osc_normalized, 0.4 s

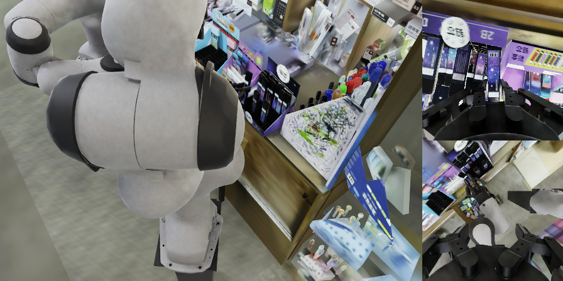R 184 -102 429, -1 -3 -100, -54 -84 3, 85. L 358 -67 98, 96 9 -25, -13 97 -18, 22. Camera -125 -739 925, 27 52 -81, 88 -47 0

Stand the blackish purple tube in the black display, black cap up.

[0.000, 0.000, 0.000, 0.000, 0.000, 0.000, -1.00, -0.042, -0.033, -0.019, 0.116, -0.148, -0.016, 0.99]
